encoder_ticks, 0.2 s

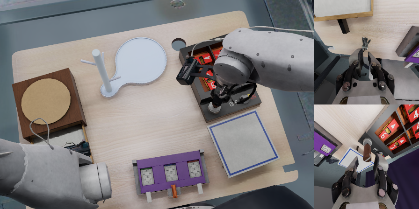R joints 33 -60 -55 -99 25 -2 57, 413 -198 142, 0 0 -100, 77 -63 0, 44. L joints -27 -74 65 -130 -95 32 12, 240 197 72, 6 12 -99, 6 -99 -11, 11. Camera 128 39 1029, 32 -7 -95, -21 -98 0
2421,1360,1417,926,2333,2020,2696,44,1736,1205,2789,569,966,2407,2187,11

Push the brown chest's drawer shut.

2421,1360,1417,927,2333,2020,2696,44,1729,1244,2851,540,1007,2377,2232,9
